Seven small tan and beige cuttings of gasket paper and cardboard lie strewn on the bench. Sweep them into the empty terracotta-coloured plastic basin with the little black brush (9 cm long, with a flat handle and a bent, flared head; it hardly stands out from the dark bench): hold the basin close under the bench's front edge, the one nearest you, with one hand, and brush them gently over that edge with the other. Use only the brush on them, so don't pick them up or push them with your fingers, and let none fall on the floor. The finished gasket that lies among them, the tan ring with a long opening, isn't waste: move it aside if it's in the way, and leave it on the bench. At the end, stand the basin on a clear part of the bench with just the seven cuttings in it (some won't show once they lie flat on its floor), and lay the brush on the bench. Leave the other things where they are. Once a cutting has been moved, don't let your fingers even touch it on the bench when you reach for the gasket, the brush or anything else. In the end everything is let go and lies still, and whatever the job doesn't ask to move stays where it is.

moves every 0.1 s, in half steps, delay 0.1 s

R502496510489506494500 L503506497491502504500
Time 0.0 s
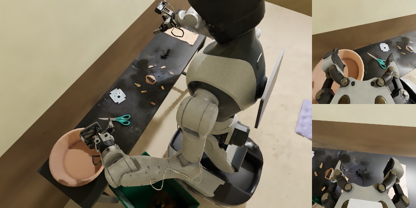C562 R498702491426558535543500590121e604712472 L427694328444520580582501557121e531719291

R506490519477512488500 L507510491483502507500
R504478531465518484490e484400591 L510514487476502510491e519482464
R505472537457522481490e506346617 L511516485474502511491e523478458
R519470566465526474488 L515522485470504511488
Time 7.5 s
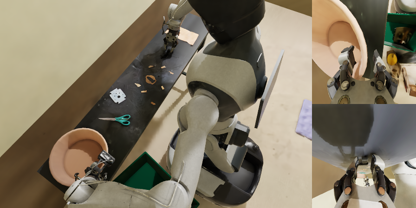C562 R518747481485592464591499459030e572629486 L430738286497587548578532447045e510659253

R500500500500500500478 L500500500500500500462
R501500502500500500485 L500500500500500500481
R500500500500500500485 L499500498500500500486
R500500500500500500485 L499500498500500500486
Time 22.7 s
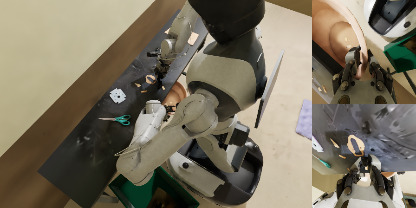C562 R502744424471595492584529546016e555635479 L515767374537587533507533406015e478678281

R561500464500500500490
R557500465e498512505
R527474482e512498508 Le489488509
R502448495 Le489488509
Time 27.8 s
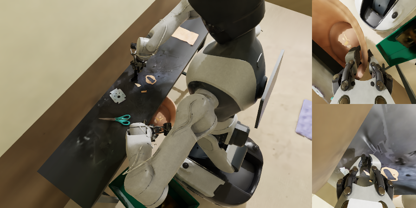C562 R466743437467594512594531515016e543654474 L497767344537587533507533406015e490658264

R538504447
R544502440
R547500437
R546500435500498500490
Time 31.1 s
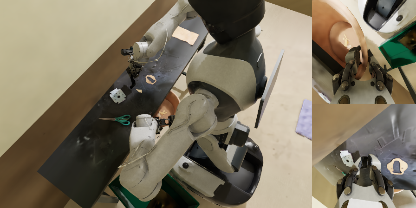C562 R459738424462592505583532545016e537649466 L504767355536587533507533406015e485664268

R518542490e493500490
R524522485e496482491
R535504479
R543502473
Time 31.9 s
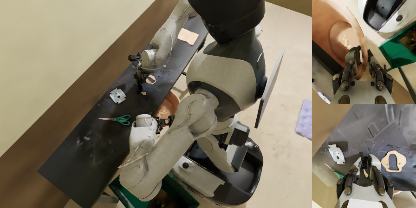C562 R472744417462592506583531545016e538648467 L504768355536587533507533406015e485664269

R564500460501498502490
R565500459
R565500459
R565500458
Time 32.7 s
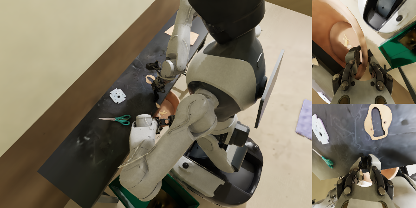C562 R496744402461592508583532546016e536648465 L504768355536587533507533406015e485664269

R526476480
R500448496
R483434507
R482438510
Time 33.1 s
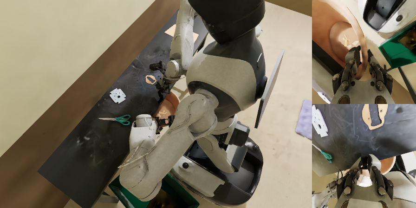C562 R501738399462592507583531546016e537646464 L504768355536587533507533406015e485664269

R489464505
R494486502
hold
hold
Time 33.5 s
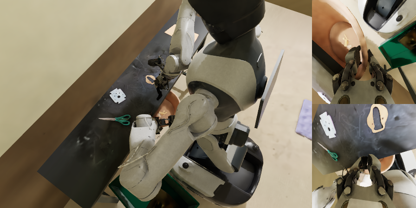C562 R499732400461592507583531546016e539642467 L504768355536587533507533406015e485663268

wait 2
R499502529498498496490 L489502468500498500490
R495504556496494491490 L480504437500494500490
R493506586494492485490 L468510403498488501490
R494506598491492484490 L467510390497488499490
R493508607491494484490 L470512378496488500490
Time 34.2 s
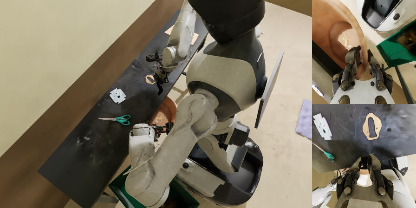C562 R499732411469595501581526552016e547643475 L499768342535587536512534407015e492657262

R493508607492494482490 L475510380498488501490
R495510596493496483490e556498535 L489510377497490499490
R494506583493498488490e542486522 L497510375497490499490
R496506582495494487490 L511510376497492499490
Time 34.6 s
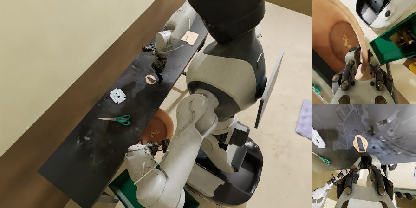C562 R498733429480598493580520556016e560644486 L495770319532587538518534408015e501648257

R495506580495494487490 L519510375496492500490e517460499
R497506580496496486490e512468497 L526510376497492499490e508464503
R496506578497496488490e505468491 L528508375497492499490
R493506581497494488490 L528508375495492498490
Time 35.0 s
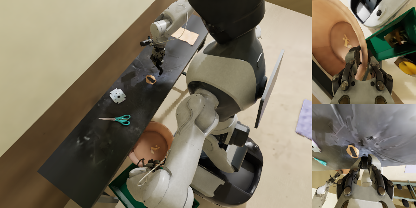C562 R498734444490599487579516560016e564640487 L497771296529587540523534409015e505641256

R496506582496492486490 L529508377497494497490
R495516587496492484490 L527508378497494499490
R494526589496492484490e463488474 L528508375497492499490
R497548560500496489490e464506481 L526478391497486497490
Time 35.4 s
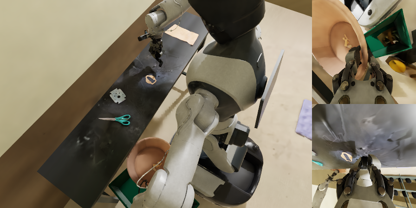C562 R497736460501598481576512564016e562637485 L501773272527587541527534410015e506639256

R500566530505498496490 L522448404497482497490
R503560503 L509414433497476499490e521438509
R504544500 L503394455497472499490e529420516
R503522501499500498525 L498384486498466501490
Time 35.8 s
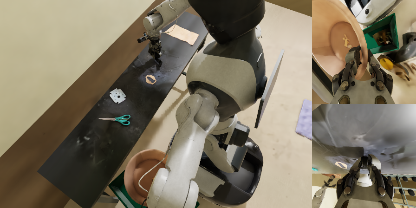C562 R496745465504598482575509565016e557640483 L504760256522587544541533415015e509632257

R503510501499500498525 L494384502498458501490
R503502501500500500520e492488490 L485386517500454500490
Re491486489 L477388523500454500490
R504466505 L444418532499466503490e514436544
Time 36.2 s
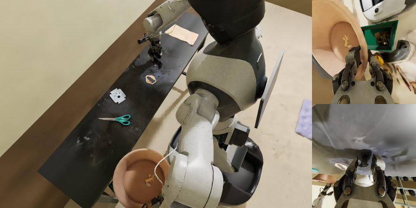C562 R496747465503598481576510565039e557640483 L501737257508587549565532432015e518615263

R503434503 L417446539499478503490e491460536
R520400517501500502519 L401476544500490500490
R541386530501500502519 L394490542
R543400536503502501523 L389496545501498502490
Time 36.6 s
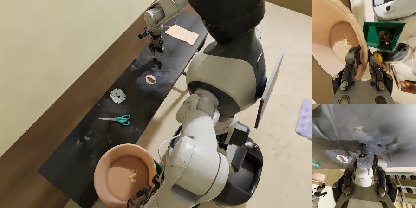C562 R500733467505598481575509566052e562631482 L484728265500587548575532442015e518608269

R537420532503502501514 L389496545
R522458517500500500507 L391498544501498502490
R508486508 L389498545
R503502503 L388498543501498502490
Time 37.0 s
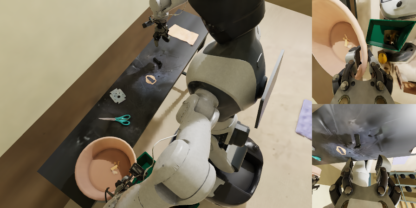C562 R506720471504598482575508565070e571623482 L462728274499587549577532444015e512612267

L386496544e453534496
Re495482487 L388496543501498502490e449540498
Re493480483 L390498542
L415524536501498502490
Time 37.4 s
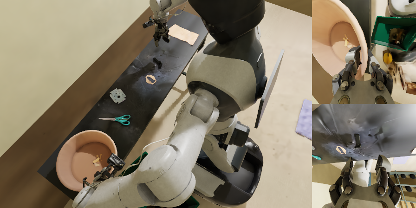C562 R506720471505598482575509565070e571622482 L440728282498587548578531446015e503620266

L440548528
L473548514
L490534507
L497516499499500503540
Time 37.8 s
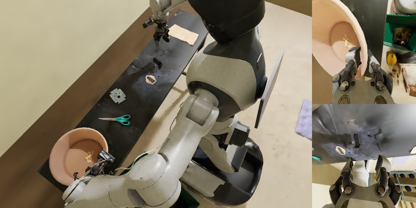C562 R506720472505598482575508565070e570621481 L430735287498587549578532447015e497631264

Re496488491 L499506498498500501540
Re496490491 L501502497500500500533
L499500498500500500513
hold
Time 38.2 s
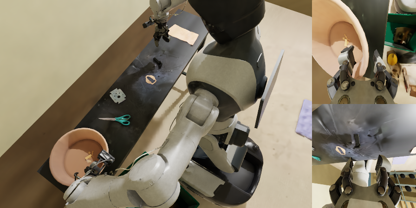C562 R506720472505598482575508566070e570620480 L429737287497587549578533447053e496632264

hold
hold
hold
hold
hold
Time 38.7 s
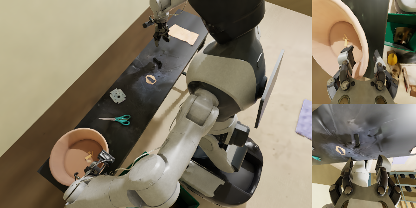C562 R506720472505598482575508565070e570620480 L429737287497587549578533447054e496631264

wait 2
L503476486
L505450472
L500422463
L499408466
L497414477
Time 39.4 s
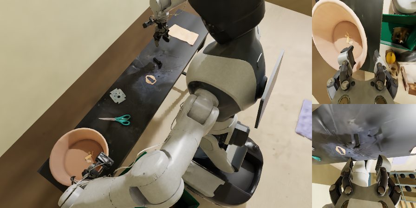C562 R506720472505598482575508565070e570620480 L431725282498587549578532447054e499625265

L497428488
L498460496
L497486499
hold
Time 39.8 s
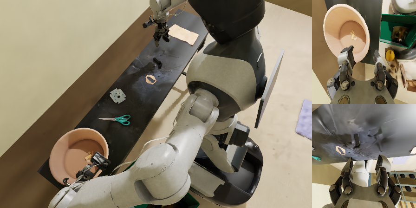C562 R506720472505598482575508565070e570620480 L431714279497587548578532447054e501619267

hold
hold
hold
hold
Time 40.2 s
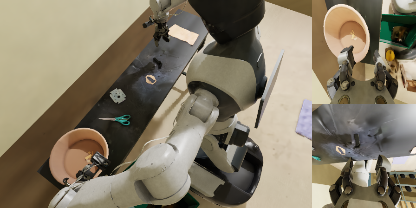C562 R506720472505598482575508565070e570620480 L431714279497587549578532447054e501619267

hold
hold
hold
hold
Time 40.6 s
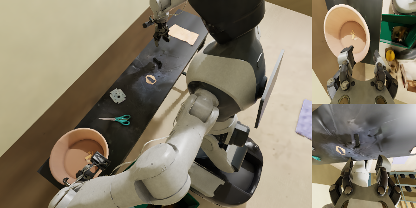C562 R506720472505598482575508565070e570620480 L430714279497587549578533447054e501619267

hold
hold
hold
hold
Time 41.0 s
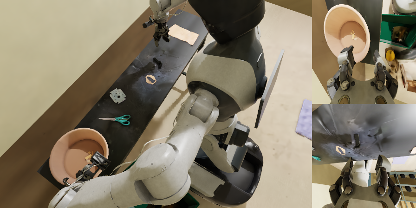C562 R506720472505598482575508565070e570620480 L430714279497587549578533447054e501619267

done
